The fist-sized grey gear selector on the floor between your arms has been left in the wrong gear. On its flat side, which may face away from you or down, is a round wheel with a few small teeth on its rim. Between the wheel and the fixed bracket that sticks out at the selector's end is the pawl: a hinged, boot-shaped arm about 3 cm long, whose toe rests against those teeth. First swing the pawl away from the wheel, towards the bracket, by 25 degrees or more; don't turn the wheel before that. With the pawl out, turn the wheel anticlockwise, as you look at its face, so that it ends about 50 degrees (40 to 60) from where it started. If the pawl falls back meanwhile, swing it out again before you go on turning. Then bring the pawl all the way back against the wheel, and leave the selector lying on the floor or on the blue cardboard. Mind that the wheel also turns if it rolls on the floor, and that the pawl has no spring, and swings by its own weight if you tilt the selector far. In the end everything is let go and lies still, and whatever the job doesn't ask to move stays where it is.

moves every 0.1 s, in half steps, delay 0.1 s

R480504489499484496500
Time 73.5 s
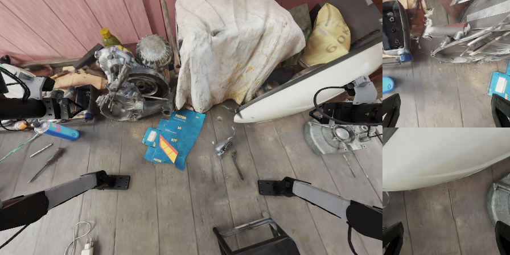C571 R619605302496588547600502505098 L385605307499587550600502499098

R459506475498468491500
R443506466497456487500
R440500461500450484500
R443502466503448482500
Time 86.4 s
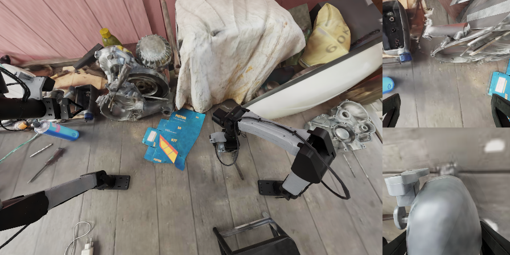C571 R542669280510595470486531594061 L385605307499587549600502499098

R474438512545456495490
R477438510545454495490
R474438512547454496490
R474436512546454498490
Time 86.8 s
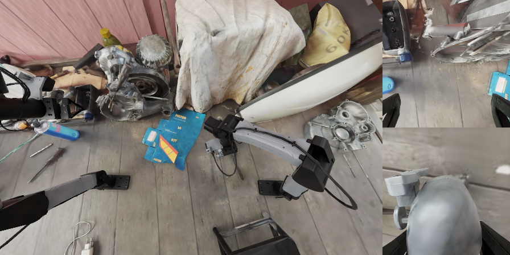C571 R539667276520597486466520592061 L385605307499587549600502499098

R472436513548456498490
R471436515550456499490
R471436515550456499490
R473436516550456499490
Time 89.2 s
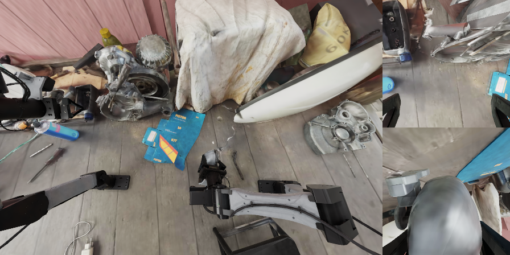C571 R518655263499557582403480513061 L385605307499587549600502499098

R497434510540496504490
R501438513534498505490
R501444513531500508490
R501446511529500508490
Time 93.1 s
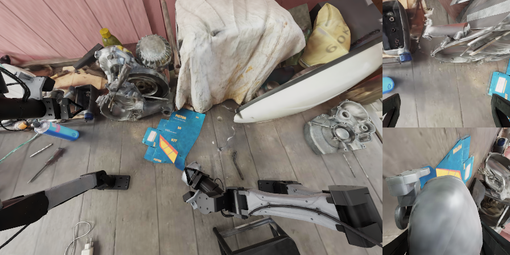C571 R492655246434558547445419521061 L385605307499587549600502499098

R474458474478486550490
R473462476478486550490
R475470477479484548490
R476484475480484544490
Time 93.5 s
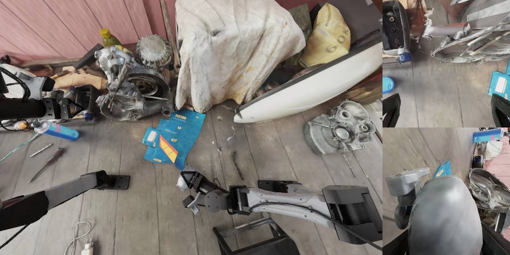C571 R487650242416542535465410525061 L385605307499587549600502499098

R486516484485488527490
R496538491488494513490
R500538500492500508490
R499530504493504511490
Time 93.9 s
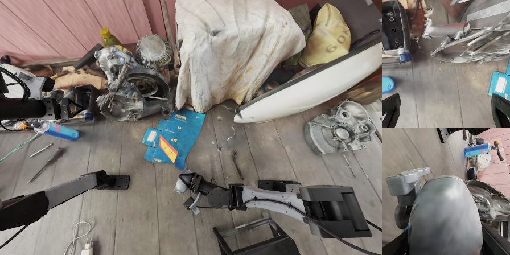C571 R486659239412538527469409527061 L385605307499587549600502499098

R501522504495504509490
R505520505495504505490
R507504506497504505490
R505498505497504505490
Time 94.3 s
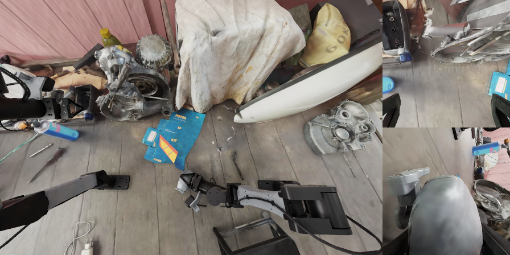C571 R487667239413542527466410528061 L385605307499587549600502499098

R505496505497504505490
R505500505497504505490
R505500505497504505490
R507498506495504503490
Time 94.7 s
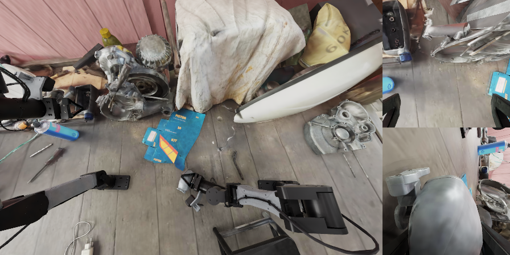C571 R487669239414543527464411528061 L385605307499587549600502499098

R509502505496504501490
R511508505496504499490
R512512503497504497490
R514514504497504495490
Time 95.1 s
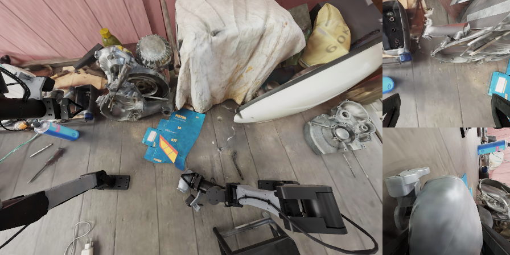C571 R487669239414543527465411529061 L385605307499587549600502499098

R514514504
R514512504
R512512503
R512512503
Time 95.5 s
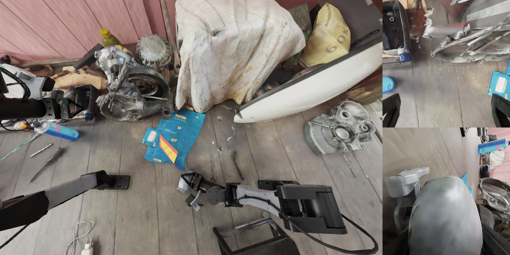C571 R487669239414543527465411530061 L385605307499587549600502499098

R512512503
R512512503
R512512503
R512512503
R512510503
R510510501
R510508501
R510508503
R510508503
R510508503
R510508501
R510508503
R510508503
R510508503
R510508501
R510508501501500496514
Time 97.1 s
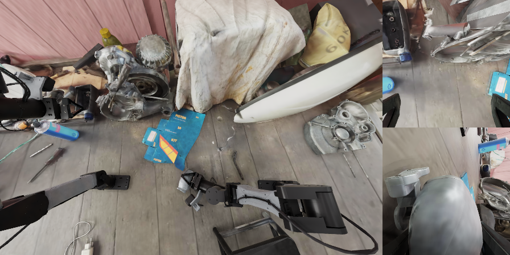C571 R487669239414543527465412531061 L385605307499587549600502499098

R510508503501500496511
R506502502502500501507
R506504500
R506506500
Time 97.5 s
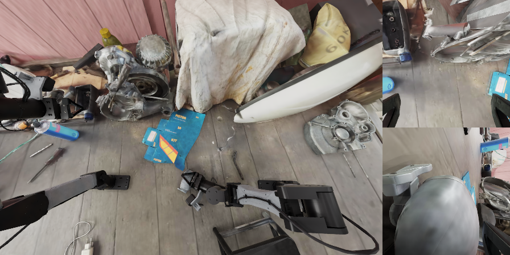C571 R488670239415545527463412530071 L385605307499587549600502499098

R504506501
R518504496
R532504490
R547502486498502499505
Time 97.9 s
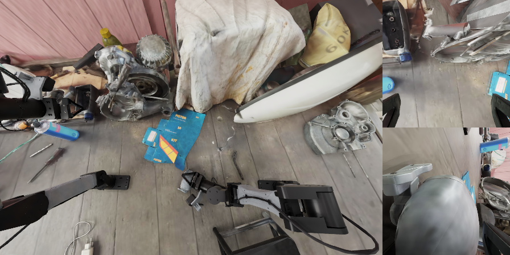C571 R490670239414544527464412529071 L385605307499587549600502499098

R555500481499502498505
R560500477498502499507
R565500474
R567492474496502499506
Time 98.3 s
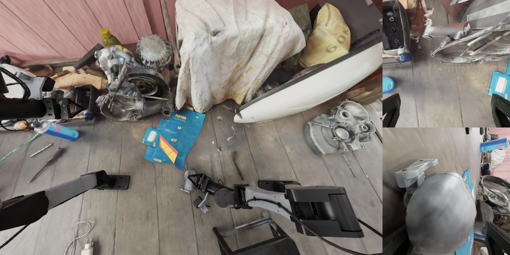C571 R497669237415544527463411528078 L385605307499587549600502499098

R564484476496502499505
R555458479495504503506
R544434483495504505500
R523434490495506511500
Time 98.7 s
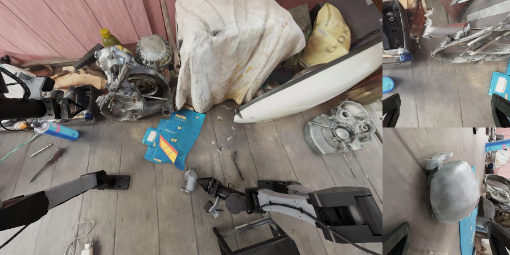C571 R510668233418551527455415527086 L385605307499587549600502499098

R508426494481508526500
R509438496468512529500
R514444495461512529500 L525502484499502496500
R508444494459510530500 L550506466498506493500
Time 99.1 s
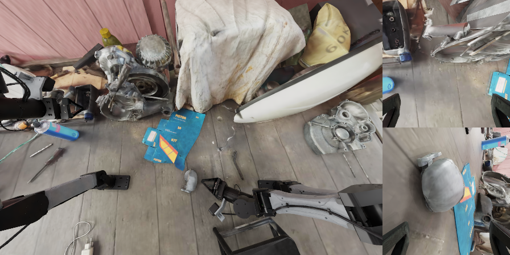C571 R513660232415546526464414536086 L386605307499587549600502498098

R506450493462508527500 L569508450499508489500
R504460493470506521500 L553504456500502492500
R502460492469506523500 L553508456499500489500
R503458495467506522500 L559516456495502488500
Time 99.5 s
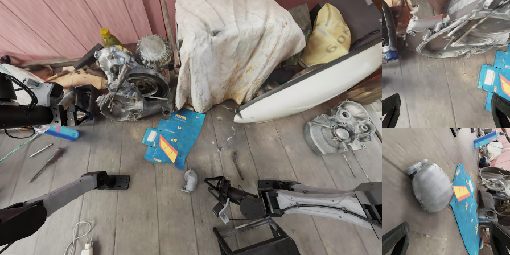C571 R514656232413543523472417548086 L396605300506586550600498492098

R507456496463506523500 L569520450493504486500
R503458495469504523500 L548512459495500488500
R503458495469504523500 L548514459493500488500
R505460495468504520500 L555518457491502487500
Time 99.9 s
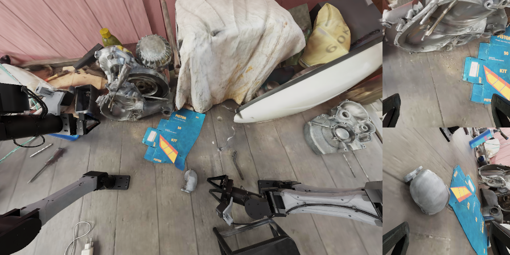C571 R516652231411541520478422559086 L406607294514587548599491486098

R507454498463506523500 L567524450487504486500
R505458497470504521500 L547518463490500489500
R505462497468504520500 L545520462486498490500
R507464496468504520500 L552524460484500492500
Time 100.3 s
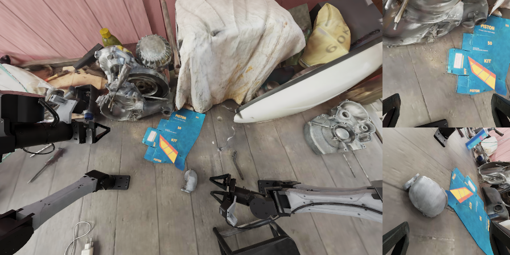C571 R517648231409538517483429568086 L417609287523588542597484480098

R509460496463504523500 L564528453480504490500
R505464495470504519500 L545522464485500494500
R505464497468504518500 L544524466482498497500
R507462496466504520500 L552528462482500499500
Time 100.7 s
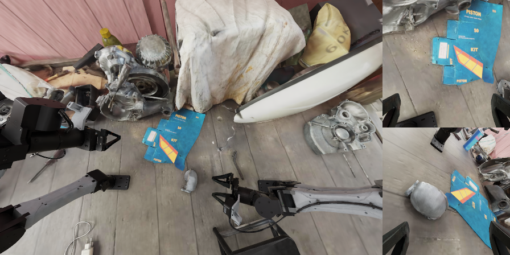C571 R519645231407535515488437577086 L426611280529590534595479475098

R509456496463504523500 L563534459477504502500
R505462495470502519500 L545528471481498501500
R505466497468502518500 L546530473482498504495
R507466496466502518500 L554530469484500504495
